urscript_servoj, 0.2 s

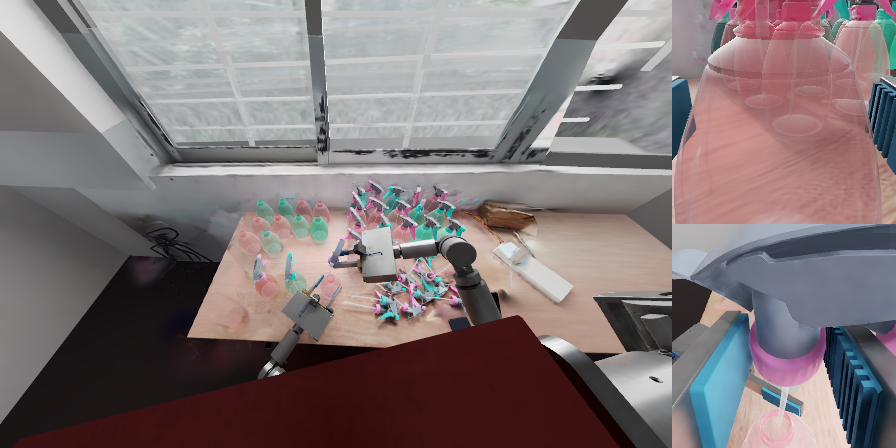R joints 109 -94 75 104 56 -77 133, 322 -69 250, 25 90 -36, 96 -27 0, 30. L joints -66 -106 127 -63 24 -33 8, 312 -40 95, 70 -71 0, -71 -70 0, 68. Torso joints 194. Base. Head -11 51. Camera 60 -15 754, 61 -12 -78, -20 -98 0
servoj([1.9001, -1.6345, 1.3035, 1.8176, 0.9744, -1.3524, 2.3278]) # right
rq_move(153) # right
servoj([-1.1478, -1.8576, 2.2176, -1.1034, 0.4121, -0.5837, 0.1341]) # left
rq_move(22) # left
set_torso([0.194])
set_base([0.000, 0.000, 0.0000])
set_head([-0.1995, 0.8982])

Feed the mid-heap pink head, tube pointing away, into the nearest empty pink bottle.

servoj([1.8973, -1.6345, 1.3035, 1.8127, 0.9751, -1.3489, 2.3216]) # right
rq_move(176) # right
rq_move(47) # left
set_base([0.000, 0.000, -0.0001])
